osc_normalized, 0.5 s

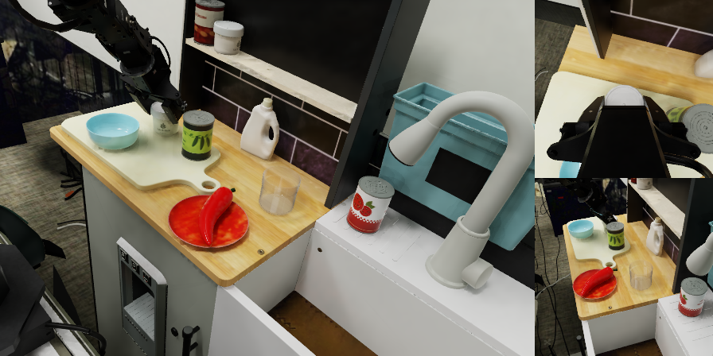R 335 143 51, 53 13 -84, 26 -97 1, 44. Camera -10 -318 331, 68 48 -56, 66 -74 16

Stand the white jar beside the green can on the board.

[-0.012, -0.007, 0.067, 0.005, -0.013, -0.006, -1.00]
